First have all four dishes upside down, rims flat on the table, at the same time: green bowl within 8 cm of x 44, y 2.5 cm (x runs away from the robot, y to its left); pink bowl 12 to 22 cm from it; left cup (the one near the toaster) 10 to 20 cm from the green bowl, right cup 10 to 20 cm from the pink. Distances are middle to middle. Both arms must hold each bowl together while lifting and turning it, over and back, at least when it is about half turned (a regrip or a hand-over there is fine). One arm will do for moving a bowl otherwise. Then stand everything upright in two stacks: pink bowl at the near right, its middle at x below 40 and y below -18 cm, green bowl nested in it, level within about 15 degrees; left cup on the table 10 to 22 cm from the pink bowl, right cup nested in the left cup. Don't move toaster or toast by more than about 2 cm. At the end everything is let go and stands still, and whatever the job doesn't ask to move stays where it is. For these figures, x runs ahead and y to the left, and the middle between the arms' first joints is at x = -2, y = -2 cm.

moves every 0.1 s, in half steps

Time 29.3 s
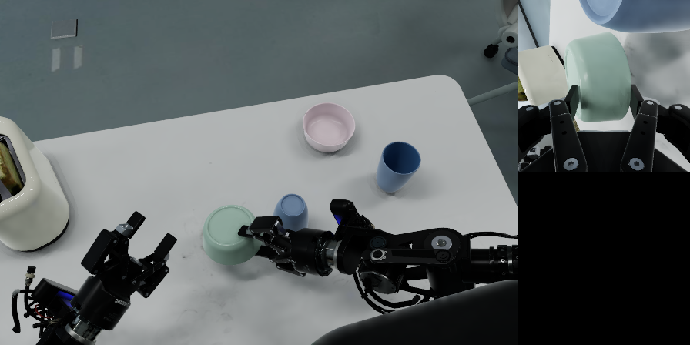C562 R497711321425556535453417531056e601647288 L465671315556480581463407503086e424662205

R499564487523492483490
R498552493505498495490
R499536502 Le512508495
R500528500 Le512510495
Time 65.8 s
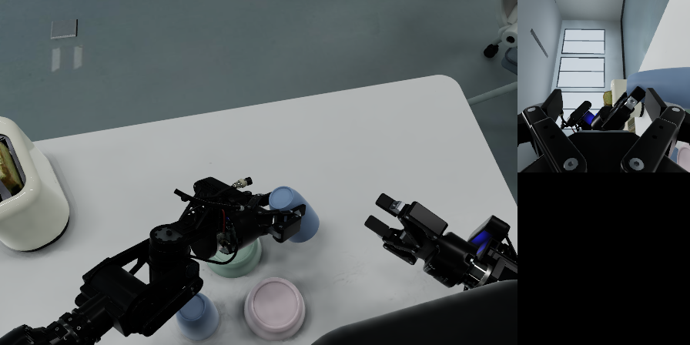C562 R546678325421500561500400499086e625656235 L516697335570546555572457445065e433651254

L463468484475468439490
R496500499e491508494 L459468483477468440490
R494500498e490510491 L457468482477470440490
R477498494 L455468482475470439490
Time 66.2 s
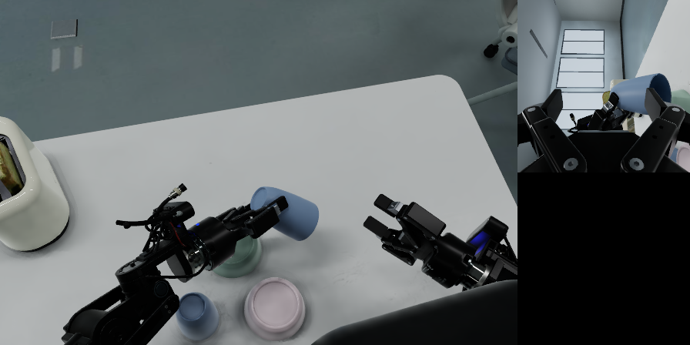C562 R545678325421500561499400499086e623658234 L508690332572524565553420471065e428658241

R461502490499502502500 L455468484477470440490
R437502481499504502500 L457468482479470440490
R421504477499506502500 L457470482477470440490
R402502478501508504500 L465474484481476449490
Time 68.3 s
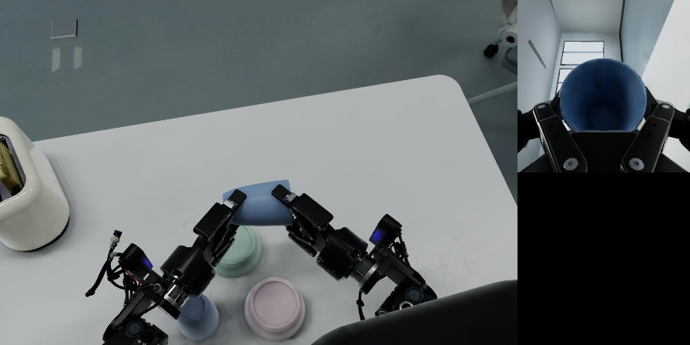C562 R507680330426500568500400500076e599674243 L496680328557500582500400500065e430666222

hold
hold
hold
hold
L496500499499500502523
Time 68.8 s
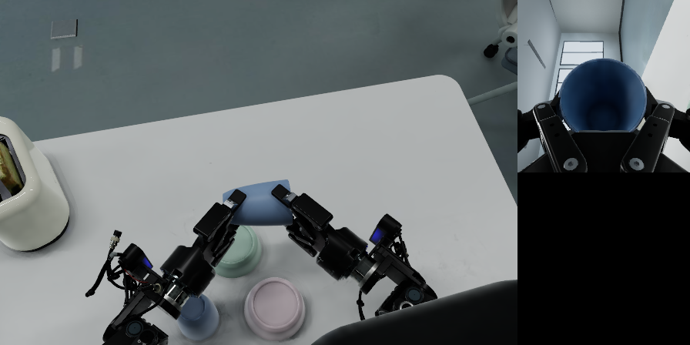C562 R507680330426501568499400500076e600674243 L496680328557500582500400500066e429666222

L495500497500500500523
R516500502 L474500483500500500519
R532502504 L454498471
R550508515509496482490e552474520 L423500456501500504500
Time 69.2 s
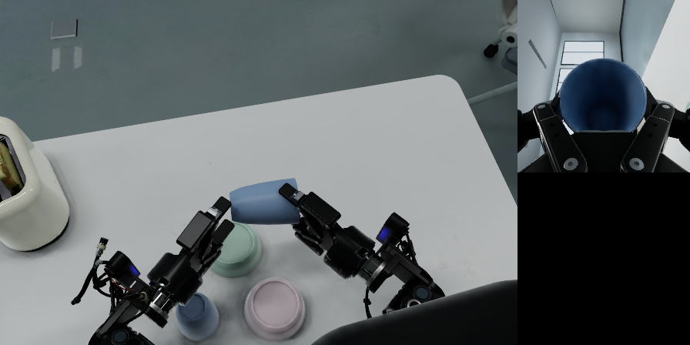C562 R511680331426501567498400499076e603672244 L489680324557500582500400500087e425663218

R560510522515492467490e567462535 L404500443502502507500
R573512538521488452490 L423510448510512532500
R578518550525486445490 L456518457518522555500
R583520562526488441490 L476516460523526562500
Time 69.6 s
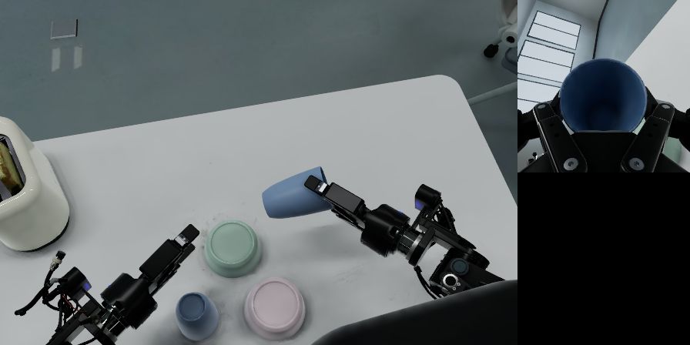C562 R526684339423517562465408483076e616662253 L477683313565509576526404490087e415653211

R584524564524490442490 L480520459523528562500
R583522568522490442490 L485520457523530562500
R583524570520492441490 L487522457523530560500
R581524568520492441490 L490522454524530558500
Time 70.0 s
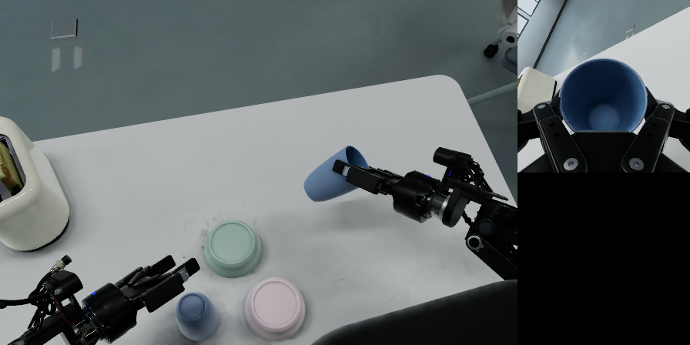C562 R542689352431540560433434466076e622652263 L474689304571529564560428466087e409642211

R581526568518492441490 L488524451524532558500
R577528566516492440490 L487526449524534558500
R574528563516490440490 L486526451524534558500
R564532555517490438490 L488526451524534556500
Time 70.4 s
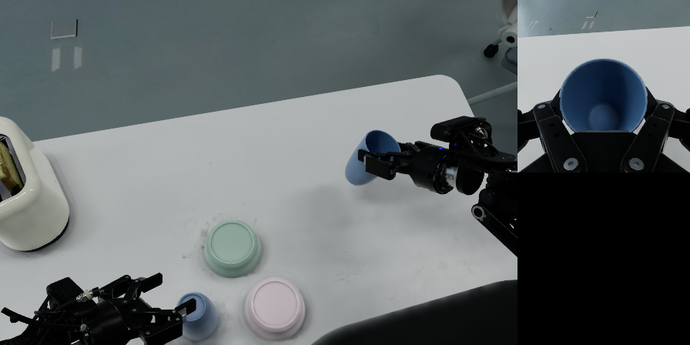C562 R558696364449559562415474455076e622644272 L471695293568550553572466440087e405633210

R555536548517490438490 L490524452525534554500
R529546531511492459490 L493520459519528545500
R510554515504496478490 L495516465515524535500
R501548502500498492490 L497510479511516522500
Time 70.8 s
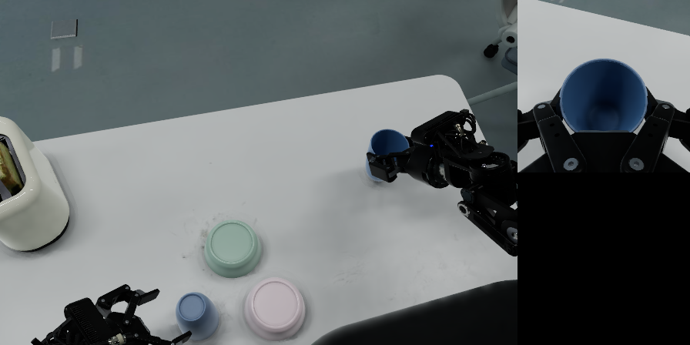C562 R564706370463567564414500450076e619643277 L469700286561563549565496424087e404627209

R498532501 L499504487505508512500
R500520500 L502500494503504505500
R501516498 L501498496
R500506500
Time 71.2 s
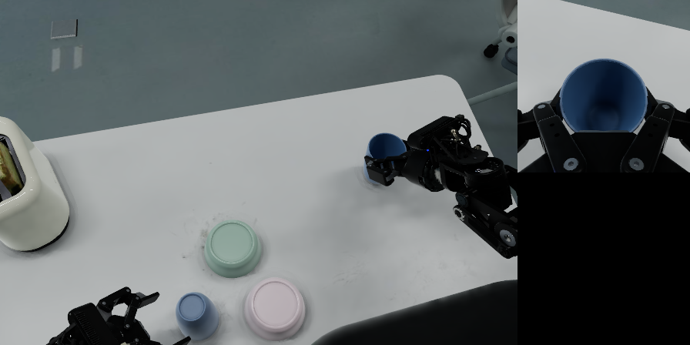C562 R564709370463567564414501449076e617645278 L469700285560564548563500422087e404626208

hold
hold
hold
R500502500500500500514 L507508504
R501500498500500500512 L511516507
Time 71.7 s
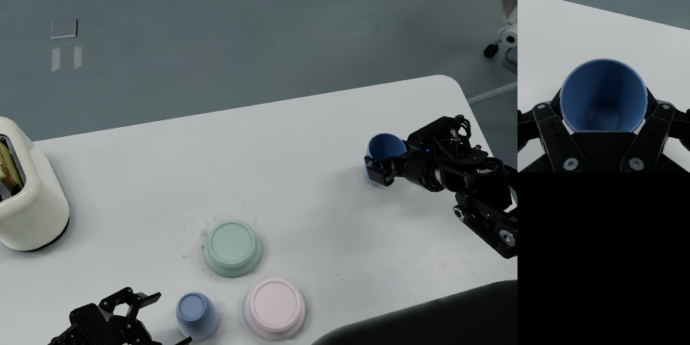C562 R564709370463567564414501449080e618645277 L470701285560564548562500422087e404627209

R508484486500500500511 L519532515
R516470473 L525544523
R528452464 L529540524
R531442454 L527532524
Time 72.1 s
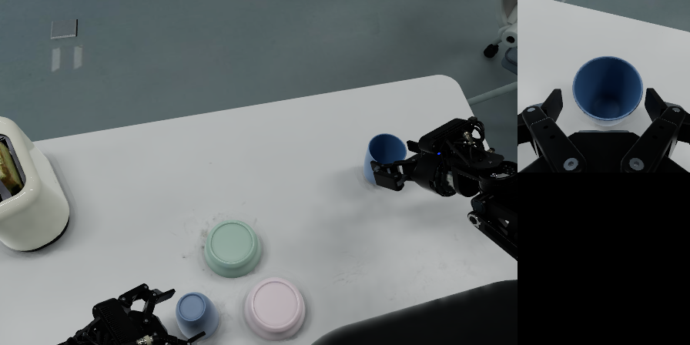C562 R566702364462567564414500449087e623641273 L475709288560564548563500422087e406635213

R526450466 L520522520e506516531
R518464478 L515516514e502506530
R509482490 L506506510
R507494498 L502500507
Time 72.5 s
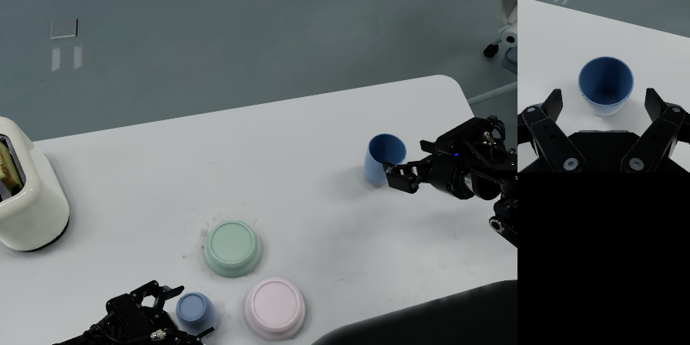C562 R569696360462567564414500449087e628637270 L477711290560564548562500422087e407638217

L499500504
hold
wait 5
R498500499 L500500500500500500460
R495500497499500504500 L500500500500500500460
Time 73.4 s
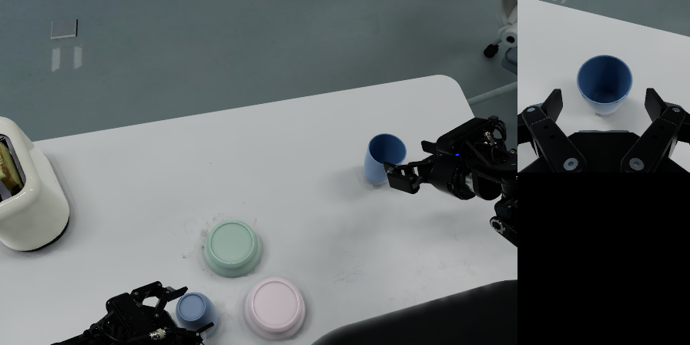C562 R569696360463567564414500449087e629636269 L477711291560564548563500422070e407637217

R485496488497502512500 L500498500500500500460
R477492479495502519500 L500498500500500500460
R465488468493502527500 L501476498499498498460e492476506
R457488459491504535500 L502456494497498495460e487462501
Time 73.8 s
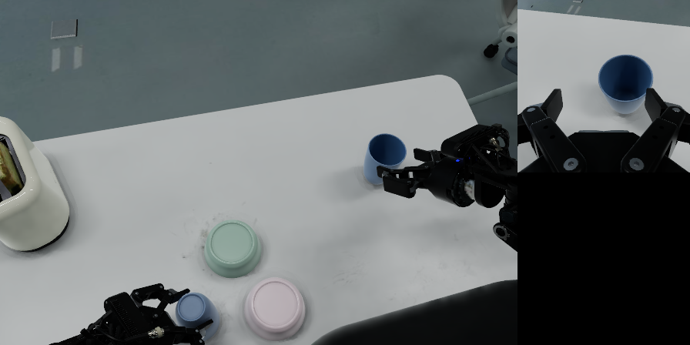C562 R564694355453563562414483452087e630637266 L477709290560564548564498423065e406636217

R449486451489506541500 L507448506491488479490
R444486446486506544500 L512452518484476460490
R441484443486506546500 L516458531480472451490
R441484443486508546500 L517464538477468446490
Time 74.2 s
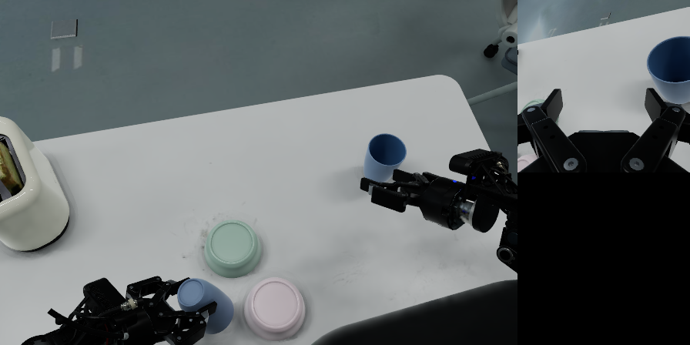C562 R552690344438551559422452459087e631641259 L480699295569551552571468437065e406635217

R441484443485508548500 L523464546478468442490
R438482444485508548500 L526468549476470442490
R440482446483508547500 L529468555476470442490
R438482446483508547500 L530468556478470442490
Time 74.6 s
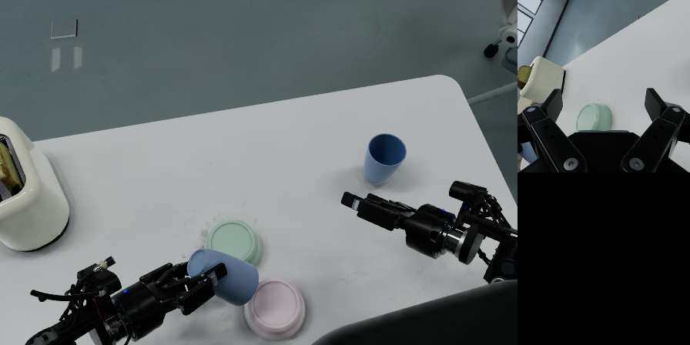C562 R540686333426534559441425470087e630648252 L485691306573530562561430462065e410645219

R441482449483510547500 L532468556478470442490
R441482451481512549500 L532470556478472442490
R442482455480512551500 L534470559478472442490
R441482459480512551500 L534470559478472442490
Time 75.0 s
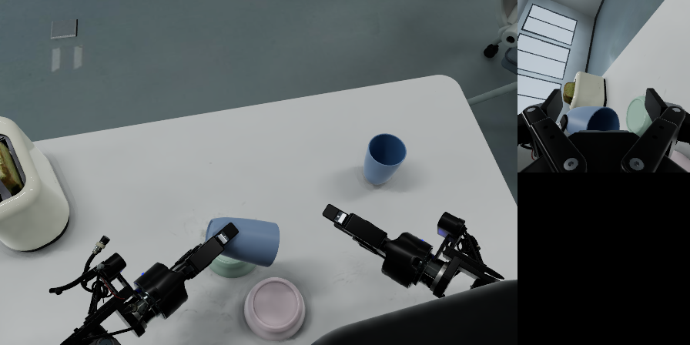C562 R528682323423515562470406485087e624657244 L491685319567511574531406486065e418656221

R444486470478514550500 L531470554481476447490
R444488479478514550500 L526476549482478452490
R439492512484510535500 L518482534487484465490
R431496541491506518500 L513488522492490477490
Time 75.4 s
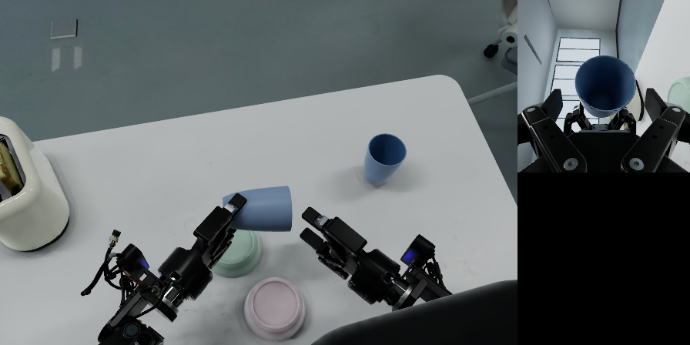C562 R517681323426502567497400500087e612667240 L496681327558502581503400500065e427664223

R439492548500504508500 L503494511497494489490
R452494539 L501498504
R468498527
R476496520
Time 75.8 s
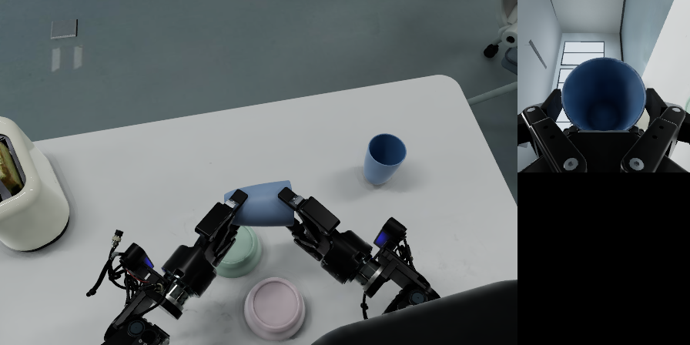C562 R508680330426500568500400500087e604672246 L497680328557501582500400501065e428665224

R487498511
R493496504
hold
hold
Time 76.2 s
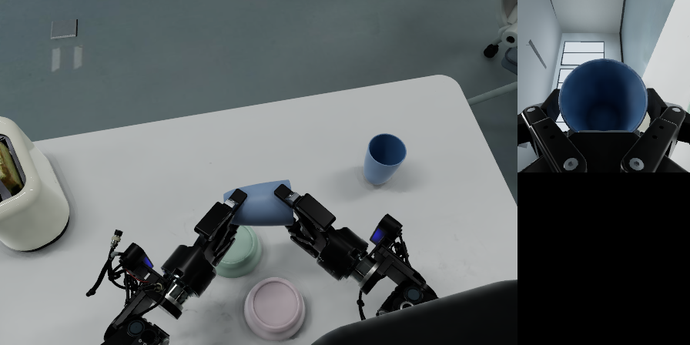C562 R507680331426500568500400500087e603672247 L496680328557500582500400501065e428665223

R498498499500500500460
R498498499500500500460
R498498499500500500460
R498498499500500500460
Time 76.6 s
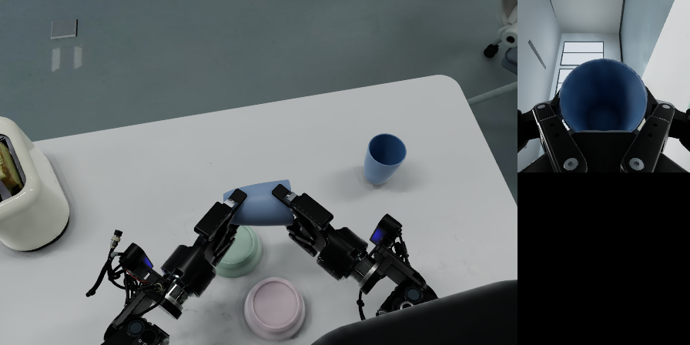C562 R507680331427500568499400500076e603672247 L496680328556500583500400501065e428665223

R498498499500500500460
hold
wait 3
L497500497500500500523
L495500497500500500523
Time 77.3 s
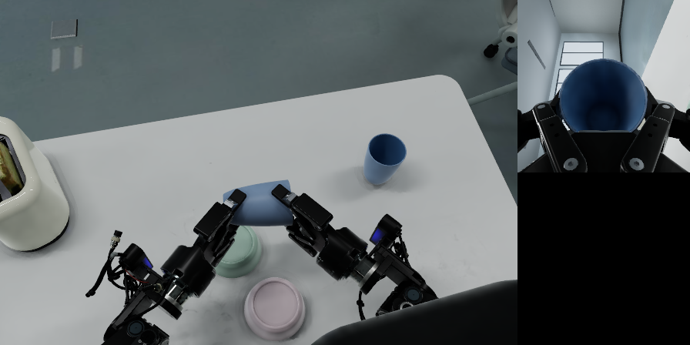C562 R507680330427501568499400500076e603672247 L496680328556501583500400501075e428665223

R516498502 L474500483500500500519
R532500504 L454496469
R552498516509494484490 L424502452498500499500
R562496523515488467490 L404504443494500498500
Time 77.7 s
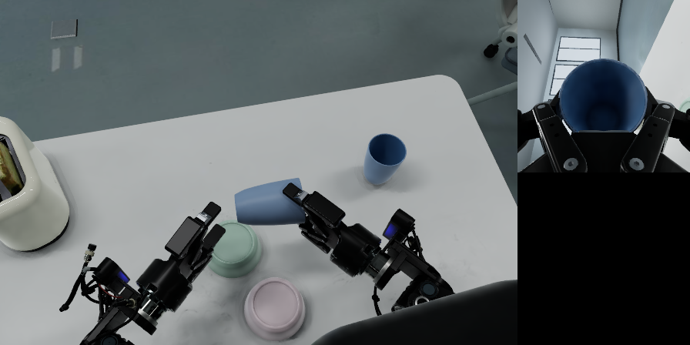C562 R514680332424504565492400497076e609668249 L485680321557500582499400501087e422660216

R575486543523486452490 L431524448465496491500
R579480552525484445490 L472538457440492484500
R585474562528486443490 L510542455434492482500
R586472567525486445490 L520546458436492483500
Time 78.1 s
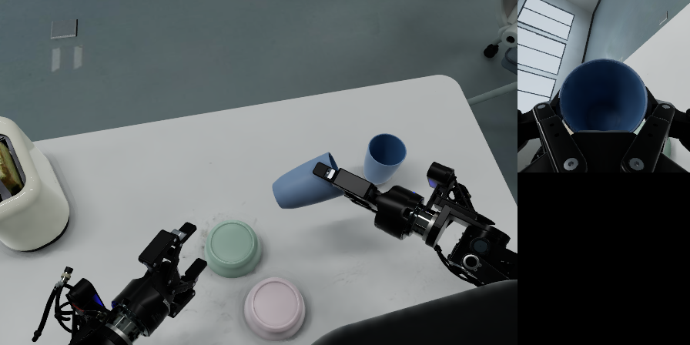C562 R529677342422523558458412478076e622655259 L479689312553529580487410541087e416654209

R585472569524488442490 L530550456436492483500
R586468573524492442490 L532550459438490485500
R585470570524492442490 L538548459437490487500
R584472572522492442490 L543548458439488488500
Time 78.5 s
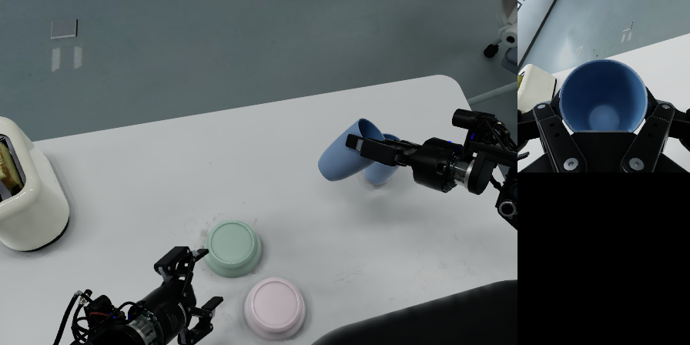C562 R546672355432545558429442461076e627640269 L485702303550560563473442577087e417655213

R581476569520494441490 L545548456440486492500
R577476566521494439490 L546550452438486493500
R568490556519494437490 L547544457441486495500e510500577
R557498551519494439490 L542542460445484498500e470404651
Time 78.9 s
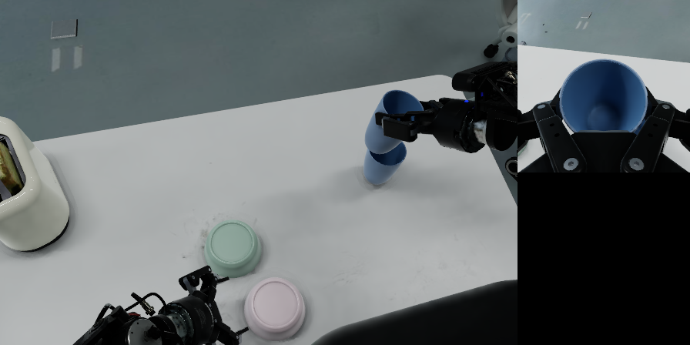C562 R561670368454563563414485452076e626631276 L495713292550579536462483591087e420656226

R533528530511494459490 L522534473459488506500
R513552514506496479490 L502536478462486510500e492398630
R504550501500498492490 L486530490474488514500e501426589
R501532498e499498502 L484514504489494511500e505456551
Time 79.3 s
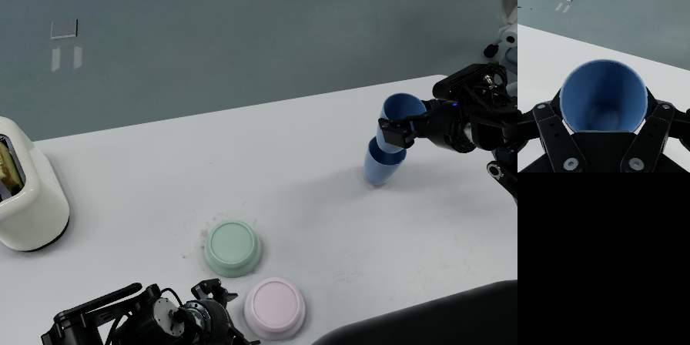C562 R564678370462567564414500449076e624631279 L497718287545586522455501589087e418643244

R502512501e501492502 L495500509
R506502502 L501498504
R505496503
R504498501
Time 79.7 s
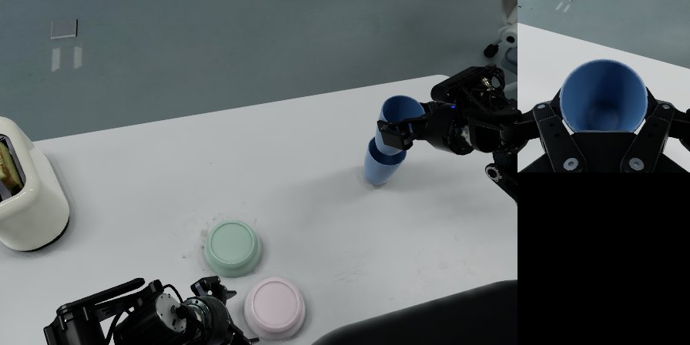C562 R564679370462567564414500449076e624630279 L497718288544587522455500589087e418641246

hold
hold
R504500501
R504500501
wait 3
R503508503
R503516503
R502534501
R498548499
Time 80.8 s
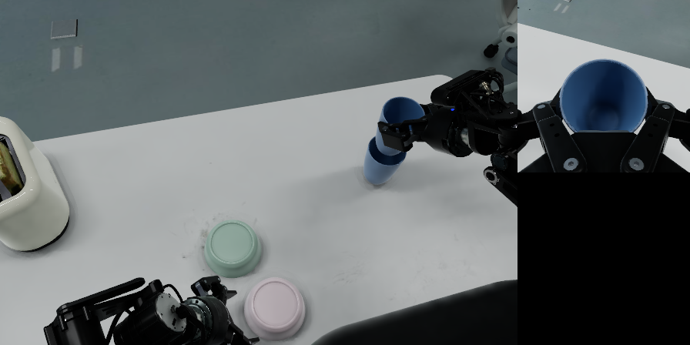C562 R565683371462566565414500450076e623631279 L497718288544587522455500589087e418641247

R499564498
R499570498
R497560495
R497546495
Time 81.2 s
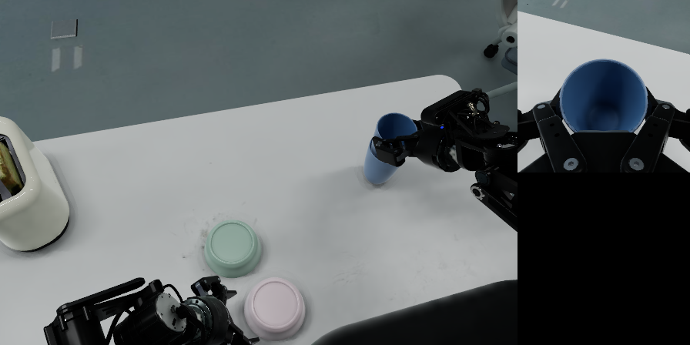C562 R565694371462567564414500450076e622636279 L497718288544587522455500589087e418641247

R497532497
R499526498
R498514499
R498506499
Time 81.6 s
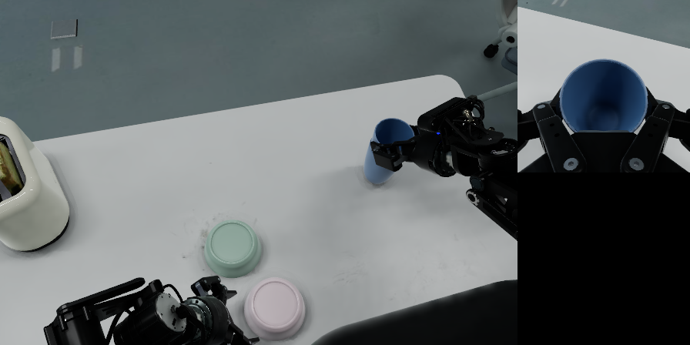C562 R565698371462567564414500450076e621637279 L497718288544587522455500589087e418641247

hold
hold
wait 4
R501500498498500501514
R501498496498500501512
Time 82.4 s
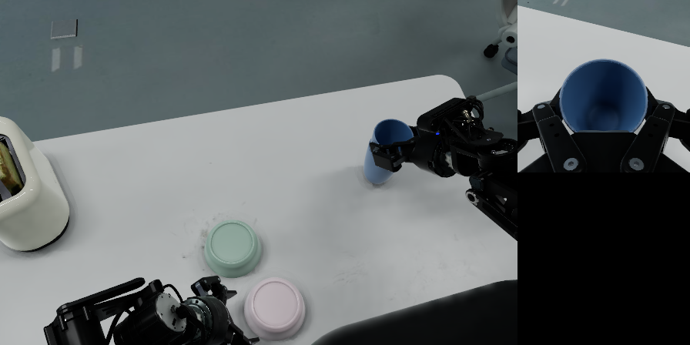C562 R564699371462567564414499449080e621637279 L497718288544587522455500589087e418641247

R510480484500500500511
R517464474
R529438454498502499500
R533418439496502501500
